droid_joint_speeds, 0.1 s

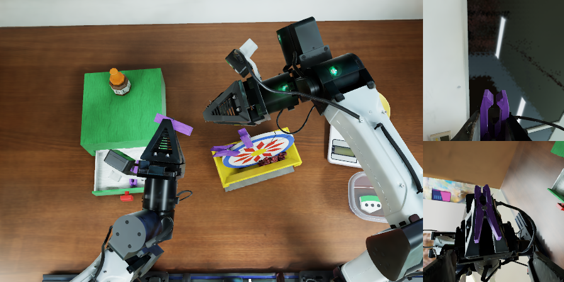R joints 22 100 100 -62 -71 15, 288 40 344, -21 93 -29, 30 -22 -93, 52. L joints -44 51 15 60 -34 -77, 273 125 331, 94 -10 32, -31 7 95, 19. Camera 28 40 906, 35 1 -94, -1 -100 -1

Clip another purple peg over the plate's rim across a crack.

[0.01, 0.02, 0.01, 0.02, 0.00, 0.01, 0.45, 0.00, 0.20, 0.03, 0.10, 0.03, -0.07, 0.86]
